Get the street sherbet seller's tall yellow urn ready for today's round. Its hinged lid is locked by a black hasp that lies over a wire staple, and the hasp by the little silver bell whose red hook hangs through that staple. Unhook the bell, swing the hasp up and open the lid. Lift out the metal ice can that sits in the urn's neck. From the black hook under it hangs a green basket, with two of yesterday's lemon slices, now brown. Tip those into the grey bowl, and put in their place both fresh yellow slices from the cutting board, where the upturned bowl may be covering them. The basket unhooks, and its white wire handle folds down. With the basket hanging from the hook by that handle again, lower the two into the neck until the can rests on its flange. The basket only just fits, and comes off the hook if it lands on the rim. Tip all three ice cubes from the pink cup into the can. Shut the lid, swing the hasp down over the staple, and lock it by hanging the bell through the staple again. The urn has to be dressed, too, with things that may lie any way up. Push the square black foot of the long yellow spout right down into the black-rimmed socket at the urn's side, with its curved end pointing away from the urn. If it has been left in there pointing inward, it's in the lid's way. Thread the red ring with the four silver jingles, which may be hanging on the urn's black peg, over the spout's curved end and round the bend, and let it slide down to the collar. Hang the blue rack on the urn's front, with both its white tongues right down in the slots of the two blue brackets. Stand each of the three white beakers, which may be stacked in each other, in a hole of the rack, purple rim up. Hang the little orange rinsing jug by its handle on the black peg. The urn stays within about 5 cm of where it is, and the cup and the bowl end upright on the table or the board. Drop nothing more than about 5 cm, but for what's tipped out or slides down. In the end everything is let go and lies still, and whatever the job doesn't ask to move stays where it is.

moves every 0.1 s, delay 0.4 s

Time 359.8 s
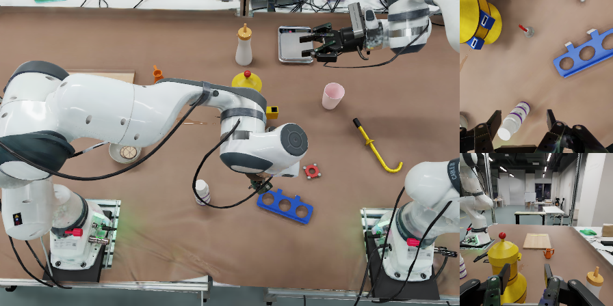C564 R553706445402520498498498600051e641623349 L510738348475595516563528428068e416627330

R499506505497497501500 L504495534498481497500
R499506505497497501500 L502493537498480496500
R499506505498497501500 L502494532498482496500
R499506504498498502500 L500491535498481496500
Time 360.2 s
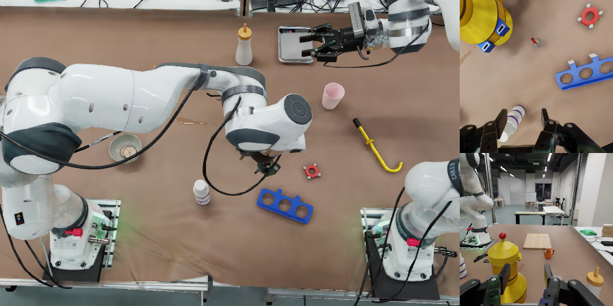C564 R553706445402520498498498600051e641623349 L514733356478597509576523439052e417628333

R500505503 L500488537498480495500
R501504501 L501490532499482495500
R502503500 L500489535498481495500
R501502499 L500488537498480495500
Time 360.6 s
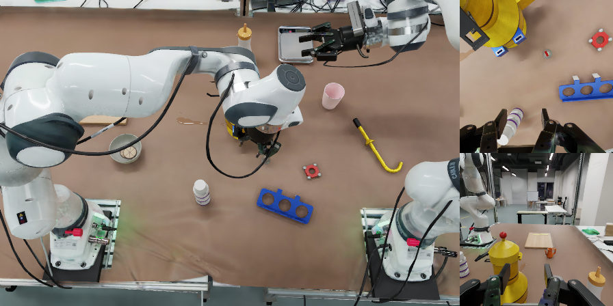C564 R553706445402520496495499600051e642624351 L514730366481598502586518452052e416628336

R501502499 L501491533499482495500
R501503498 L501491536499482495500
R502503498 L502492534499482495500
R502503498 L502492532499482496500
